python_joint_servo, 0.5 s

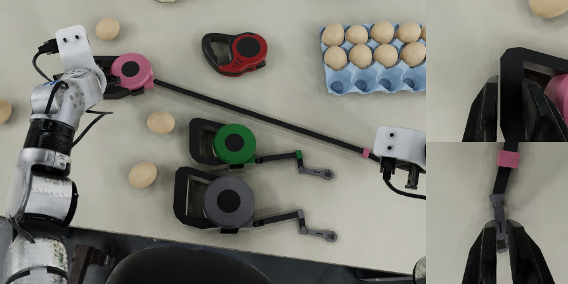R joints -71 -55 64 63 7 -16 69, 344 -296 19, 17 15 -97, 98 -10 16, 9. L joints -69 40 -17 53 -63 46 30, 436 275 26, 60 27 -75, 41 -91 -1, 19. Camera 92 -5 685, 34 5 -94, 15 -99 0
right.servo_j([-1.240, -0.958, 1.122, 1.101, 0.116, -0.278, 1.207])
right.gripper.move(0.009)
left.servo_j([-1.206, 0.703, -0.293, 0.932, -1.092, 0.805, 0.520])
left.gripper.move(0.019)

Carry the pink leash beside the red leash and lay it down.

right.servo_j([-1.384, -1.101, 1.105, 0.783, 0.144, -0.027, 1.382])
right.gripper.move(0.000)
left.servo_j([-1.288, 0.736, -0.148, 0.693, -1.287, 1.096, 0.871])
left.gripper.move(0.000)
